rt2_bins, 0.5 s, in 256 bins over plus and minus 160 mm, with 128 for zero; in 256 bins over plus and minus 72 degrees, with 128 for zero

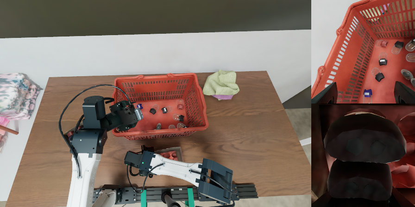R 117 78 55, -1 -2 -100, 11 -99 2, 45. L 314 127 346, 57 -66 -49, -81 -33 -49, 60. Camera 46 59 916, 46 -2 -89, -3 -100 0

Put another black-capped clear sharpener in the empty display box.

0 128 129 161 128 128 128 129 128 128 128 128 128 128 87
